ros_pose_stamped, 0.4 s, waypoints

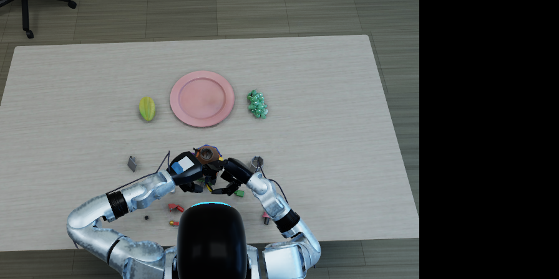R 216 2 183, -50 86 -10, 84 51 17, 25, tips -52 67 119, -50 98 126, -62 41 42. L 216 15 206, -20 -44 -87, 43 -84 33, 27, tips 6 71 132, 7 102 129, 45 43 58. Camera -10 0 1082, 38 0 -92, -4 -100 -1
right_pose: {position: {x: 0.2157, y: 0.0017, z: 0.1833}, orientation: {x: -0.314, y: -0.673, z: -0.383, w: 0.549}}
right_gripper: {position: 0.0251}
right_thumb: {thumb_x: -0.0515, thumb_y: 0.0667, thumb_z: 0.1189}
right_index: {index_x: -0.0498, index_y: 0.0982, index_z: 0.1264}
right_middle: {middle_x: -0.0622, middle_y: 0.0408, middle_z: 0.0419}
left_pose: {position: {x: 0.2160, y: 0.0155, z: 0.2065}, orientation: {x: 0.949, y: 0.194, z: -0.145, w: 0.204}}
left_gripper: {position: 0.0270}
left_thumb: {thumb_x: 0.0061, thumb_y: 0.0705, thumb_z: 0.1318}
left_index: {index_x: 0.0067, index_y: 0.1024, index_z: 0.1291}
left_middle: {middle_x: 0.0455, middle_y: 0.0429, middle_z: 0.0582}

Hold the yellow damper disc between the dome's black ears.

right_pose: {position: {x: 0.2157, y: 0.0017, z: 0.1832}, orientation: {x: -0.315, y: -0.673, z: -0.383, w: 0.550}}
right_gripper: {position: 0.0000}
right_index: {index_x: -0.0499, index_y: 0.0984, index_z: 0.1265}
left_pose: {position: {x: 0.2132, y: 0.0072, z: 0.1864}, orientation: {x: 0.949, y: 0.198, z: -0.142, w: 0.201}}
left_gripper: {position: 0.0000}
left_thumb: {thumb_x: 0.0053, thumb_y: 0.0754, thumb_z: 0.1305}
left_index: {index_x: 0.0055, index_y: 0.0981, index_z: 0.1278}
